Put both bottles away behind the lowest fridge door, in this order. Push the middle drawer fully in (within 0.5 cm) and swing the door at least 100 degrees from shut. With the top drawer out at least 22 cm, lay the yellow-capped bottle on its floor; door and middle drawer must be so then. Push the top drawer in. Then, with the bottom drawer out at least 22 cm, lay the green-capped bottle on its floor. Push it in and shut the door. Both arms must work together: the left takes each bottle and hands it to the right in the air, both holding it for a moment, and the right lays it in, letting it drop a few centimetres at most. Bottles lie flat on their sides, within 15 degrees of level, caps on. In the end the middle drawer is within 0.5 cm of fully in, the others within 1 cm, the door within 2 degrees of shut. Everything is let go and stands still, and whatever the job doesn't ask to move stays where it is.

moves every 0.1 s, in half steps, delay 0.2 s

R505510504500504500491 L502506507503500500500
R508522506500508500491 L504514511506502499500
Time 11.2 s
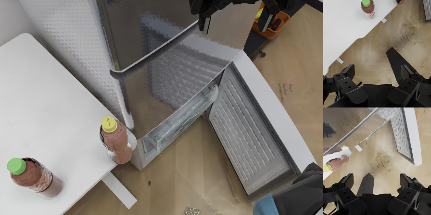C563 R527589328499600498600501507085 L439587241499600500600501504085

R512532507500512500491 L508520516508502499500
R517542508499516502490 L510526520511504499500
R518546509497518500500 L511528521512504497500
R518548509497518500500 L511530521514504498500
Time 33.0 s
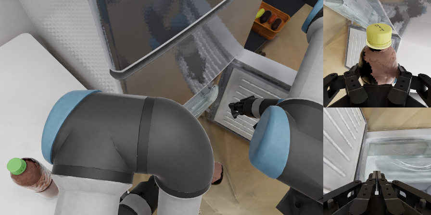C563 R568760384461578549424502436002 L507696302553547571509414551061

R382582486512490514499
R416556487507492511499
R446534491505494507499
R471518495
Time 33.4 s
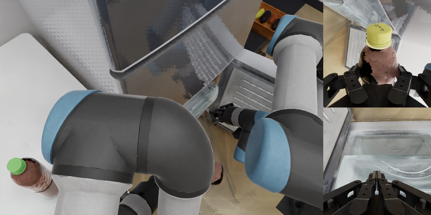C563 R551773383454573551427500432002 L507696302553547571509414551061

R486508499
R493504499
R496500502
hold
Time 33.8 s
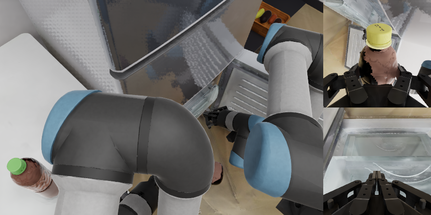C563 R546777382451571551428500431002 L507696302553547571509414551061

hold
hold
hold
R493500509502500501499
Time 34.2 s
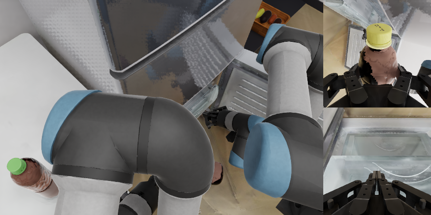C563 R546777383451571551428500430002 L507696302553547571509414551061

R484500518505500504499
R476502527507500508499
R471502531508500509499
R468502534508500509499
R466502534510500510499
R466502534510500510499
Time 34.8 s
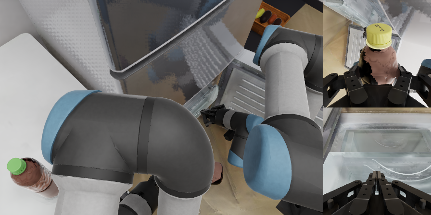C563 R543777385449568553428500430002 L507696302553547571509414551061

R466502534508500509499
R475502526508500506499
R476502524506502505499
R478502521506502505499
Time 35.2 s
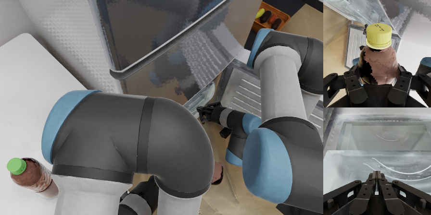C563 R539777390446564555428500430002 L507696302553547571509414551061

R478502521505502507499
R478502521505500507499
R481502521505500507499
R482502519505500507499
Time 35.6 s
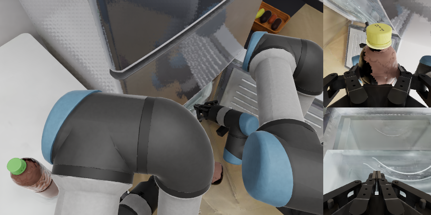C563 R536777393445561557428500431002 L507696302553547571509414551061

R484502518505500504499
R485502516
R486502514503500502499
R487502513
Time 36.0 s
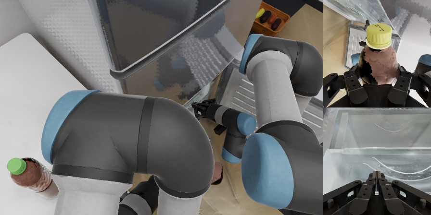C563 R534777395444558558428500431002 L507696302553547571509414551061

R489502511503500502499
R490502510
R491502508503500502499
R494502508
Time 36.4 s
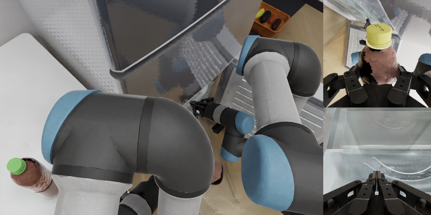C563 R532777397443557559428500431002 L507696302553547571509414551061

R495502506
R495502506
R495502506500500503499
R495502506
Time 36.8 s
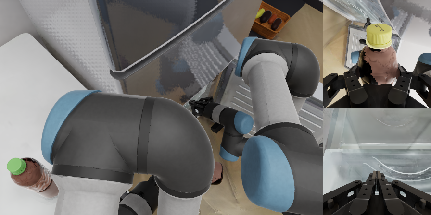C563 R531777398442556560428500430002 L507696302553547571509414551061

R495502506
R495502503
R495502503
R496502505
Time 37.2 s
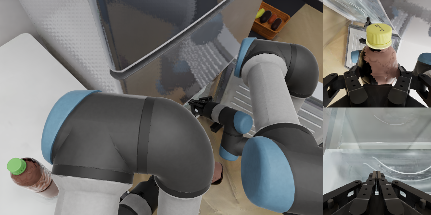C563 R531777398442555560428500430002 L507696302553547571509414551061

R496502505
R496502505
R496502505
R496502505
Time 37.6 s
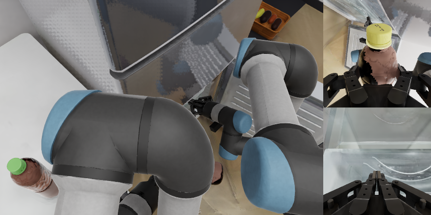C563 R530777399442555560428500430002 L507696302553547571509414551061

R496500505
R498500503
hold
hold
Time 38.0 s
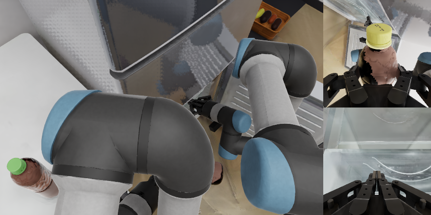C563 R530777399442555560428500430002 L507696302553547571509414551061

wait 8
R500500500
R499500502
hold
R498500503
R498500503
R496500505
R496500505
R496500505
R496500505
R496500505
R496500505
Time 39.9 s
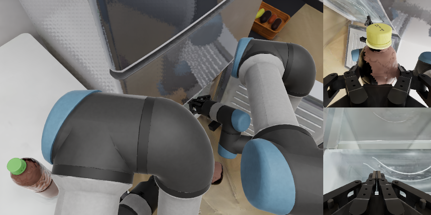C563 R529777400442555560428499430002 L507696302553547571509414551061

R496500505
R498500503
R498500503
hold
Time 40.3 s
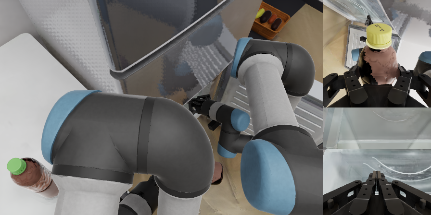C563 R528777401442555560428499430002 L507696302553547571509414551061

R498500503
R500500500
hold
R501498498
R502498497
R504498495
R502498497
R522468479503500502499
R543438462505502504499
R540400465516504515499
R533370475529506525499
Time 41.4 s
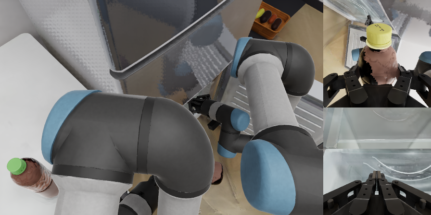C563 R529776400442555560428499430002 L507696302553547571509414551061

R519352489540508534499
R506342499546508539499
R499338504549508541499
R493338505549508544499
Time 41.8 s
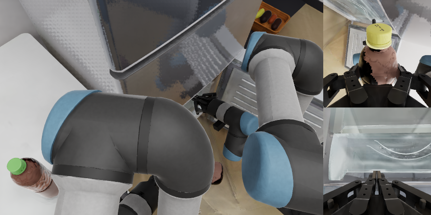C563 R533762398439543566427500432002 L507696302553547571509414551061

R492340507551508545499
R492342507551508545499
R493380502540506534499
R496418499527504524499
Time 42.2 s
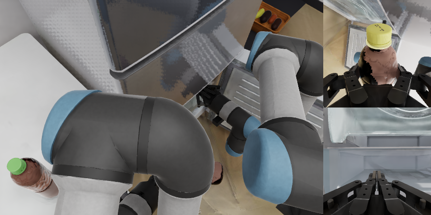C563 R532742400436517575424501435002 L507696302553547571509414551061

R498454496514502514499
R498478496508502506499
R500490497
R500496497
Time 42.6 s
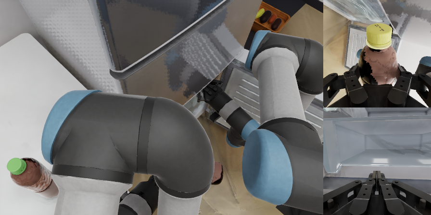C563 R532731400437500578422500437002 L507696302553547571509414551061

hold
hold
hold
hold
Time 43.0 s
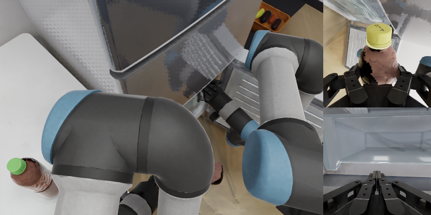C563 R531730400437498578422500437002 L507696302553547571509414551061

hold
R493500505 L507508501496498492490
R487500513 L513516503494496488490
R482498516 L518522504491494483490
R480496522497498500499 L522526502489492481490
R480494522 L522528502489492481490
R484494520 L520526500492494484490
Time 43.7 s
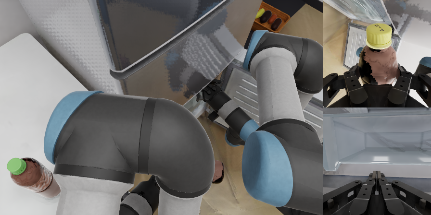C563 R530730401437498578422500437002 L508697303553547571504415553061

R484496520 L513520500494496488490
R485496519 L508514499496498492490
R486496517 L506510499
R486496517 L504506498
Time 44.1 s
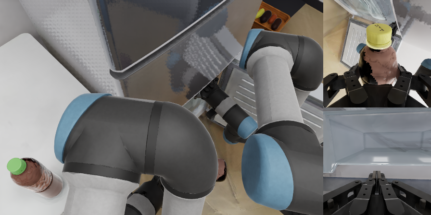C563 R528729403437499577423499437002 L510700303554545571497417556061

R488496516 L504506498
R489498514 L502504497
R489498514 L501504498
R490498513
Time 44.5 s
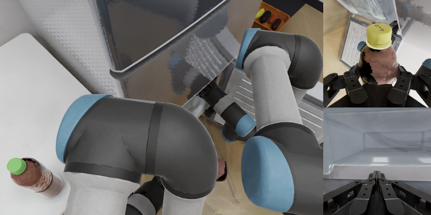C563 R526729405437499577423499437002 L510700303555545570496417556061

R490496513
R491496511
R494496511
R494496511
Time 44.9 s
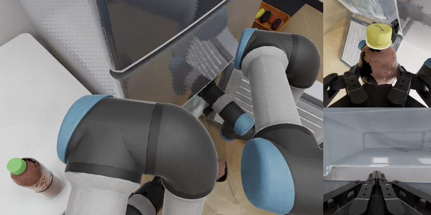C563 R525729406437499577423499437002 L510701303555545570495418556061

R494496511
R494498511
R495498506
R496500505
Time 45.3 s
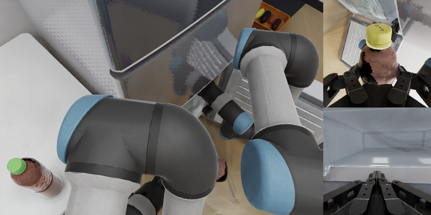C563 R524729407437499577423499437002 L510701303555545570496417556061

R499500504
R499502504
R499504504
R500506503
R499508502
